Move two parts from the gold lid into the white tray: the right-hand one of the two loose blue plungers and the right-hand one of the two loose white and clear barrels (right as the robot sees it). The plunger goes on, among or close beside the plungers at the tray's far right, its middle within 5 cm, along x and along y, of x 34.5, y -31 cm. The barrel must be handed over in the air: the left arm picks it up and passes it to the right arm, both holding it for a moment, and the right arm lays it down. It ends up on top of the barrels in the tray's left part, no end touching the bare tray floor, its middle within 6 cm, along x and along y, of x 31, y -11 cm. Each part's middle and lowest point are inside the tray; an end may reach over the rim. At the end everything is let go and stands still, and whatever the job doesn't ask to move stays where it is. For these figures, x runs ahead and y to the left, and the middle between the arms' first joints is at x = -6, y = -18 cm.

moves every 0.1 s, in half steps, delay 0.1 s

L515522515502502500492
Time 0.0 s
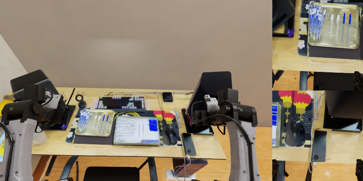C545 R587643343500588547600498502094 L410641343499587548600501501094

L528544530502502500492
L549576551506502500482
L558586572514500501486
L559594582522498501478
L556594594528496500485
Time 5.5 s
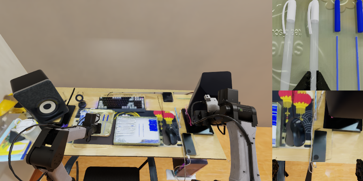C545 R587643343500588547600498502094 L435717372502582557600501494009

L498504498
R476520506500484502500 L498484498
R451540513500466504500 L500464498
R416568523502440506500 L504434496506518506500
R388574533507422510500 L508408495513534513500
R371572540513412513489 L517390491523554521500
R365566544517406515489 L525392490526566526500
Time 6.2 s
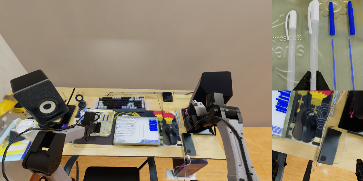C545 R576658345487592538596502528092 L435710373504580559599506486009

R363564547517404517483 L533408482526576530500
R361572549513404519489 L540420476526580532500
R357576547511404519483 L550430469528582534500
R353574541511404521488 L557436462528584534500
R349568537511402521483 L569448456528584534500
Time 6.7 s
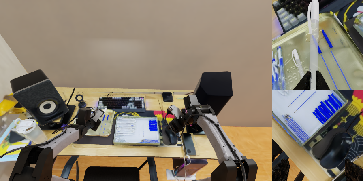C545 R551674352462589523565508576065 L441693372517569570582529451009

R350564533511402523489 L579454455528586534500
R346550532510404525484 L587466451528588534500
R342536532512408527489 L593474450530588534500
R336526526511434523494 L594486448532586534500
R333526515505460518500 L595492448532586532500
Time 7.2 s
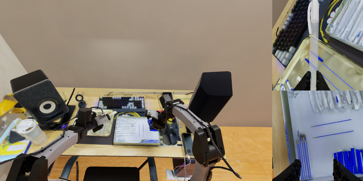C545 R520692360448586495508510599041 L454686367538563567538556426009

R358514503501482514500 L597506454532578526500
R383504505499494512500 L599516462531570522500
R432494506497504510500 L582538471523550513500
R463490508495506510500 L560552478514532505500
R482492505494506508500 L535532486510516499500
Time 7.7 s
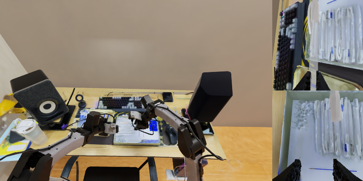C545 R501695360447584492497507600041 L468692361551563559502567426009

R486494503494504506500 L524506494510510495500
R486494501496502506500 L520484497510508495500
R488494501494502506500 L516484495508506495500
R490496501494502506500 L513490491504506496500
R490496501494502506500 L513492491504506496500
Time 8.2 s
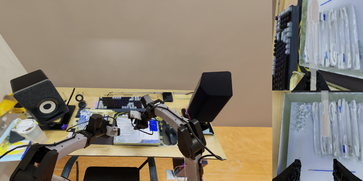C545 R501695360446584493498507600041 L470696361553561559500569428009

R490496499494502506500 L513494491504506496500
R490496499494502506500 L513494489504506496500
R490496499494502506500 L511494489502506496500
R490496499494502506500 L511496487502506496500
R488496499494502506500 L511496487502506496500
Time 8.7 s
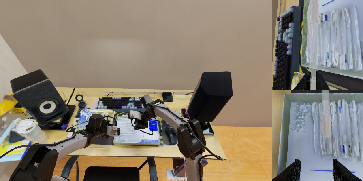C545 R501695360446584493498507600041 L470695361553561559500570429009

R490496499494502506500 L511496487502506496500
R492496497496502506500 L511496487502506496500
R494496496496500504500 L511498487500506496500
R492496496 L511498487500506496500
R494496496 L511498487500506498500
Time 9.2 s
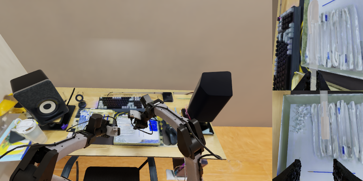C545 R500695361445583493499508600041 L470695361553561559500570429009

R494496498 L511496487500506498500
R494496498 L511498487500506496500
R494496496 L511498487500506496500
R496498496 L511498487500506496500
R496496496 L511498487500506496500
R496496496 L511498487500506496500
R494498496 L511496487500506496500
R494498496 L511494491502506498500
R494496496 L508490495
R496496496 L504490498
R496496496 L504490498
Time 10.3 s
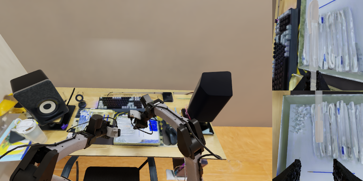C545 R500695361445583493499507600041 L471696360554561558498570428009

R496498496 L504490498
R494498494 L504490498
R494498494 L504490498
R494498496 L502490498
R496498496 L502490498
R496498496 L502490498
R496498496 L502490500
R496498496 L502490500
R494496496 L502490500
R496498496 L502490500
R498498496 L502490500
R498500496 L500492500
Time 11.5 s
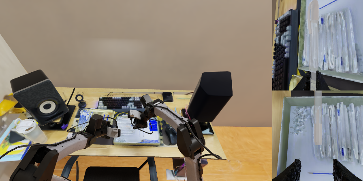C545 R499694361444583493499508600041 L471696360555561558498570428009

R498500494 L500492500
R498500494 L500494500
R500500496
hold
R500500496
R480504497
R460506495
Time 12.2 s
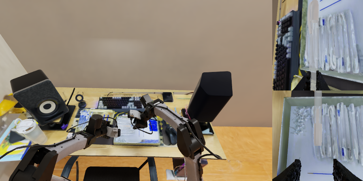C545 R499694361444583493499508600041 L472695360555560558498571429009

R446510497498500502495
R438510494498500500495
R448508499500502500490 L500502500
R462504506502502500493 L500504500
R478502507502502500494 L500506500
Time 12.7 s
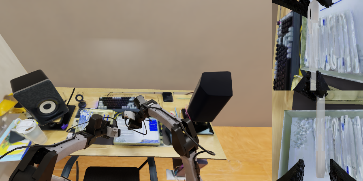C545 R490696360444582490498511599031 L472695360555560558498571429009

R485500509 L500506498
R492500507504502500478 L500506500
R494500504504502500479 L500506500
R494502502504500498491 L500504500
R494502502 L500504500
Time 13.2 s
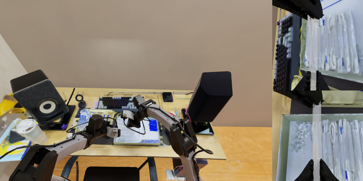C545 R489696361444582491499511599009 L472695359555559558498571429009

R494502502 L500504500
R494502502 L500504500
R494502502 L500504500
R494502502 L500504500
R494502502 L500504500
R494502502
R494500502
R496500502
R496500502
R496500502
R496500502
R496500502
R496500502
R496500502
R496500502
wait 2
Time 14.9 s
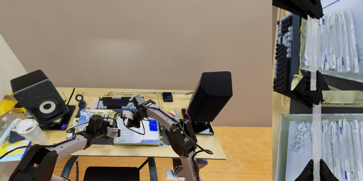C545 R488697361445583491499510600009 L471695360555560559498571430009

hold
hold
L502500500498500498526
L502500500498500498526
L502500500500500498517
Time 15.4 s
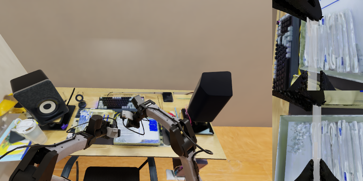C545 R487697361444583492498508600009 L472695359555560558498571429025

R514502501
R518502501494502500500
R516502499
R516502499 L477498509
R516502499 L457494515
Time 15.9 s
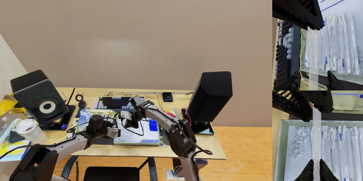C545 R486696361444582493498507600009 L472695359556559558498571430034

R516502499 L448492527489478491500
R516502499 L446492535479456485500
R525508512496502498500 L457494539469440476500
R533514520500500498500 L453494549466426474500
R540522529502496498500 L448500555462418472500
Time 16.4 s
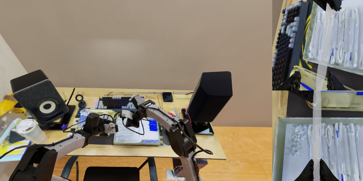C545 R488697363444582494500507600009 L467693364552558562517564425034

R544530533504494496500 L446504557462414474500
R542542531506490496500 L446504559462410474500
R536550528508488497500 L446504561464410474500
R525552520510488497500 L447512553462410474500
R515554513512488499500 L447522545460410473500
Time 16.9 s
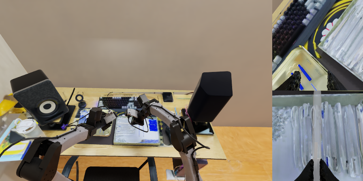C545 R496704371445583496500505600009 L461693377532565569566537435034

R508544504510490499500 L445526539458410473496
R504532500508492499500 L446528537458412473500
R504518502506494498500 L444534531458412473495
R504514500504494498500 L440540524457412475500
R504514496502496498500 L439562514463428484500
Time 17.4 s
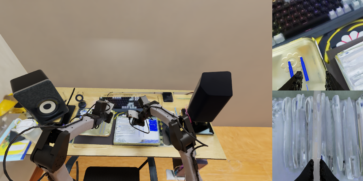C545 R496707372444583497498502600009 L458696386517574565593510464029

R506514496 L431578508471442490500
R506514496 L446586499480460499500
R506514494 L466582496488474505500
R506514494 L478554497494484508500
R506514494 L480530501499488508500
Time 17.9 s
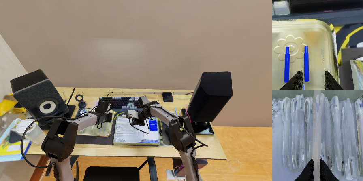C545 R496707372444583498498501600009 L453710388509583555599497488028

R506514494 L478508505501490508500
R506514494 L478502503503492508500
R506514494 L478504501501492510500
R506514494 L478506499499492510500
R506514494 L478506499499494510500
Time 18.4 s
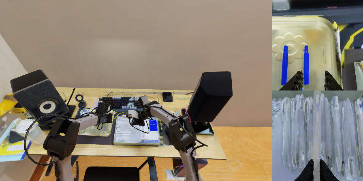C545 R496707372444583498498501600009 L453712389509583556599496490028

R506512494 L478506499499494510500
R506510496 L478506499499494510500
R504506498 L478506499499494510500
R502504500 L478506499499494510500
L478506499499494510500
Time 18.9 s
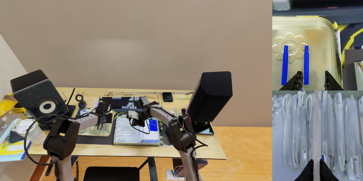C545 R497709371444583497497502600009 L453712389508582556599496491028

L480506497499494510500
L484506497499496508500
L490506495498498506500
L492506496
L494506496
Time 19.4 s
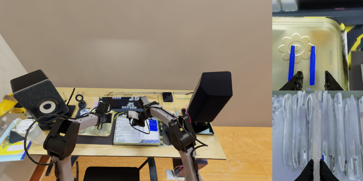C545 R497709371444583497496501600009 L451712389504582557600500493028

L494506496
L494506496
L494506496
L496506496
L496506496
L498504496
L498504496
L498504496
L498504496
L498504496
L498504496
L498504496
L498502496
L498502496
L498502496
R498510502 L498512498
R496518504 L498522502
R496522506 L498528506
R496520504 L499528510
R496510504 L503516514
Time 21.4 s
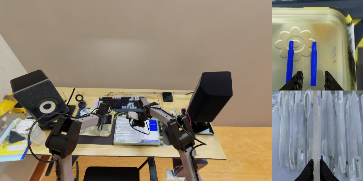C545 R497712372445584497496502600009 L450716388503584554600501493028

R498502502 L503504518508502499500
L503504514506502498490
L501504510504502498490
L502504506502502498494
L502504504
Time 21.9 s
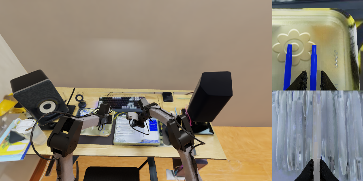C545 R497713372445584497496502600009 L450717390502583555600502493019

L502504504
L502506504
R498498500502500500514 L502506504502502498482
R498498500502500500514 L502506504500502498482
R500498502502500500510 L502506502500502498494
R502498504 L502506500500502498495
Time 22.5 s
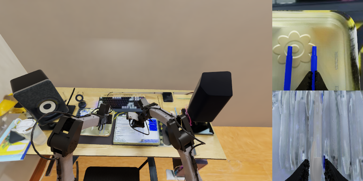C545 R497713372445583496496502600021 L450717390502583556600502493006

R502498504 L502506500500502498495
R500498504 L502506500500502498495
R506474502 L502482500
R510450501 L504460498
R541408491502502498516 L522418495498512498495
R570364478502506498516 L539376490498524498495
R608326469504534498522 L575354483502550496495
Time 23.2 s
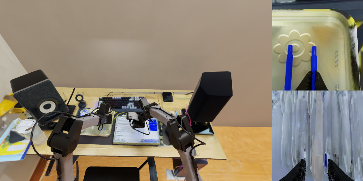C545 R498711371445584496496503600033 L450716390502584554600503492006

R635310454504560496514 L608348479506572494495
R650326439500580494521 L639382465502590494495
R652348440496592494514 L651414456498598496495
R658374440490598495521 L654438448498600496495
R664388436488602495514 L654454448498600496495
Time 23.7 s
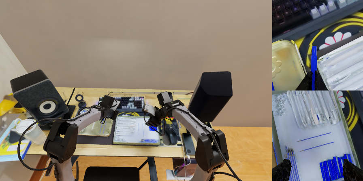C545 R524680364449584521533497594067 L470697387525583550588503452006

R668392435488604495521 L656476448496600496495
R671392427488604495514 L656492446494602498495
R671396421488602495510 L654498444494602498495
R674398419488602495500 L652496442494602496495
R670390419490600495500 L648502439494600496495
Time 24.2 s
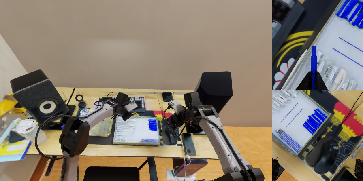C545 R556661355472586543581498558093 L500696382548583528545504411006

R666388416494598496500 L644510437492596496495
R637404419494584496500 L636538437490570497495
R611422421494572498500 L630562436488544497495
R560458444492542501500 L586572439486524499495
R524488469492522503500 L551566459488512497495
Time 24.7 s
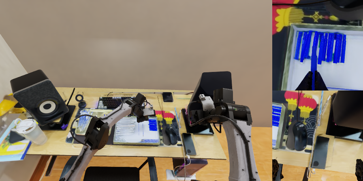C545 R585644346499587550599496509093 L528705376555583505502504400006

R501500482494508504500 L521526479492506494495
R499496486496506504500 L510498499497502492495
R499492484498506502500 L510488501497500490495
R499490484500506502500 L510486501497500490495
R499490486500506502500 L510486501497500492495
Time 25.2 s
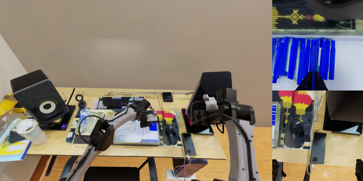C545 R587644345500588547600497505093 L532713372553585501498502400006

R499490486500506502500 L508488499495500492495
R499490484500506502500 L506488496495502492495
R499490486500506502500 L506488496495500492495
R499490486500506502500 L506488496495502492495
R499490486500506502500 L506488496495500492495
R499490486500506502500 L506488496495500492495
R499490486500506502500 L506488496495500492495
R499490486 L506486496494500494495
R499488488 L506486496495500492495
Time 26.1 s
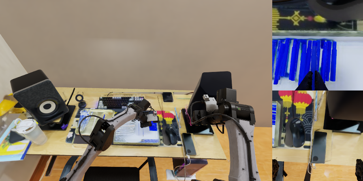C545 R587645345500589546600498504093 L532713372554584501498502400006

R501488492 L506486496495500492495
R500486494 L506486496494502494495
R500486494 L506486496494500494495
R500486494 L506486496494500494495
R500486494 L506486496494500494495
R500486494 L506486496495500492495
R500486494 L506486496494500494495
R500486496 L506486496494500494495
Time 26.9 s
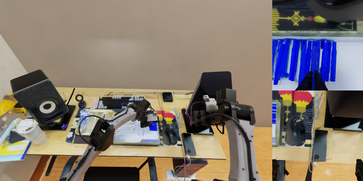C545 R587645344500589545600499503093 L532713372554584501498502400006

R500486496 L504486498494500494495
R500486496 L504486498494500494495
R500486496 L504486498494500494495
R500486496 L504486498494500494495
R500486496 L504486498494500494495
R500488496 L504488498496500496495
R500486498 L504490498
R502488498 L504490498
